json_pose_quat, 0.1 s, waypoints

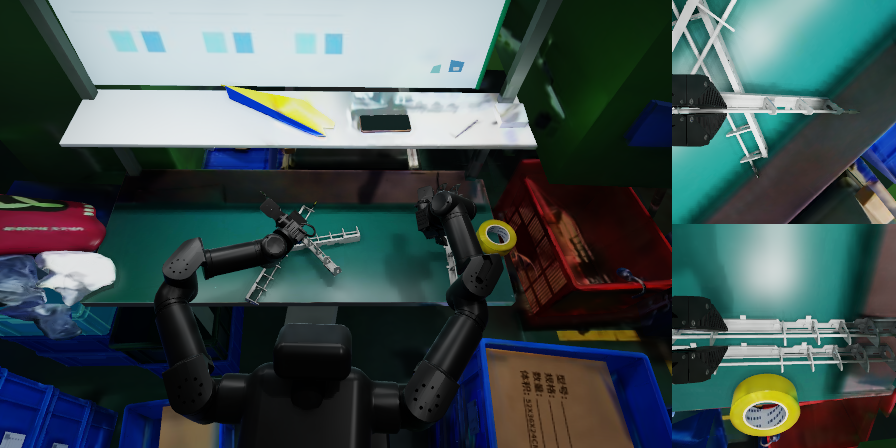R 584 -442 87, 17 -49 -86, 0 -87 49, 17. L 632 101 68, 51 2 -86, 65 -67 36, 5. Camera -148 -44 1255, 56 0 -83, 3 -100 2
{"right": {"position": [0.584, -0.442, 0.087], "rotation": [0.254, 0.963, 0.020, 0.084], "gripper": 0.017}, "left": {"position": [0.632, 0.101, 0.068], "rotation": [0.097, 0.880, 0.395, 0.245], "gripper": 0.005}}

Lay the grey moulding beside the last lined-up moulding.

{"right": {"position": [0.583, -0.443, 0.087], "rotation": [0.257, 0.963, 0.017, 0.082]}, "left": {"position": [0.630, 0.099, 0.075], "rotation": [0.098, 0.883, 0.391, 0.243], "gripper": 0.000}}
